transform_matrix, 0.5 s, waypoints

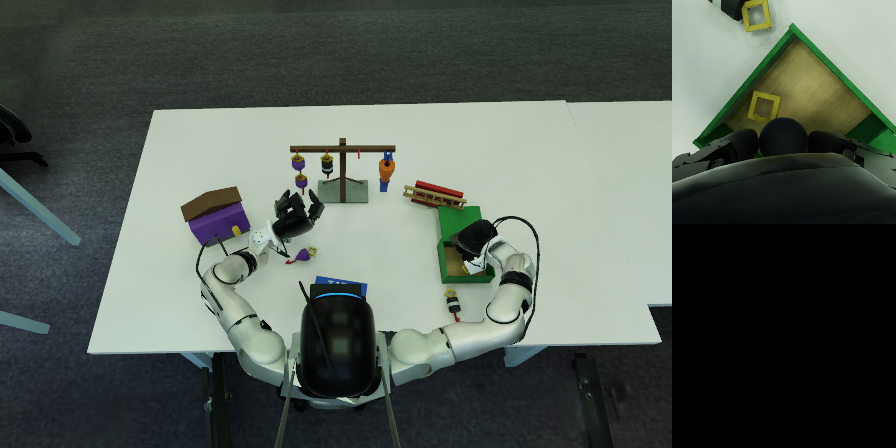R 285 -338 62, -13 -5 -99, 73 67 -13, 36, tips -30 64 129, -30 108 124, -56 44 53. L 420 94 153, 100 -2 -9, -2 -100 3, 47, tips 27 55 123, 31 114 125, 53 41 49. Camera -126 -10 995, 48 1 -88, 0 -100 -2
right matrix: -0.669 0.732 -0.129 0.285 0.741 0.669 -0.048 -0.338 0.052 -0.128 -0.990 0.062; gripper: 0.036; thumb: -0.030 0.064 0.129; index: -0.030 0.108 0.124; middle: -0.056 0.044 0.053
left matrix: 0.091 -0.020 0.996 0.420 0.028 -0.999 -0.023 0.094 0.995 0.030 -0.090 0.153; gripper: 0.047; thumb: 0.027 0.055 0.123; index: 0.031 0.114 0.125; middle: 0.053 0.041 0.049

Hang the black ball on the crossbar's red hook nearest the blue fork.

right matrix: -0.666 0.737 -0.117 0.286 0.744 0.667 -0.034 -0.337 0.053 -0.110 -0.993 0.086; gripper: 0.024
left matrix: 0.091 -0.020 0.996 0.420 0.029 -0.999 -0.023 0.094 0.995 0.030 -0.090 0.153; gripper: 0.053; thumb: 0.026 0.055 0.123; index: 0.031 0.113 0.125
